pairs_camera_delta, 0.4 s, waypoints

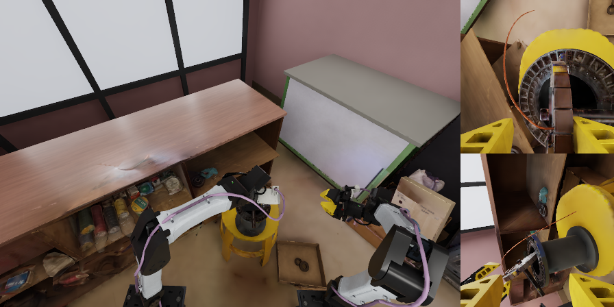R 376 186 785, -73 -19 65, 28 80 54, 50. L 104 171 767, 37 24 89, 0 96 -27, 43. Camera 940, 0 -67 -74

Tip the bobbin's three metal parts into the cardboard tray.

R: position x=+0 y=+0 z=+0 grip=-1 | L: position x=-14 y=+17 z=+2 rotation rx=-3.0 ry=-2.8 rz=+3.2 grip=+1
